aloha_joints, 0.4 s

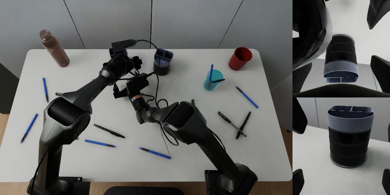R joints 50 148 -78 30 -53 -14, 463 70 48, 89 37 -25, 39 -92 0, 100. L joints -30 129 -103 30 49 -62, 494 82 104, 50 12 -86, -22 97 1, 100. Camera 11 -8 863, 40 -1 -92, -3 -100 0
[-0.526, 2.260, -1.789, 0.526, 0.847, -1.082, 1.00, 0.877, 2.580, -1.365, 0.531, -0.926, -0.238, 1.00]

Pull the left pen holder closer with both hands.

[-0.526, 2.265, -1.800, 0.537, 0.841, -1.098, 1.00, 0.869, 2.584, -1.373, 0.513, -0.945, -0.230, 1.00]
